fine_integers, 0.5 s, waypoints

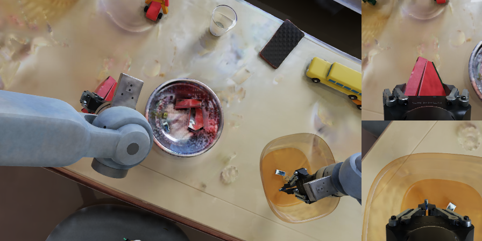R 355 -395 18, -14 4 -99, 86 50 -10, 6. L 458 161 127, 37 22 -90, -2 -97 -25, 77. Camera 293 79 862, 21 -14 -97, 22 -96 19
35532,-39481,1844,-15023,-25913,539,581,45754,16059,12673,-28436,1029,-5451,7692

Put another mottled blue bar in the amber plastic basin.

35879,-39482,2315,-15014,-25997,457,2838,45768,16028,12692,-28342,875,-5420,7498
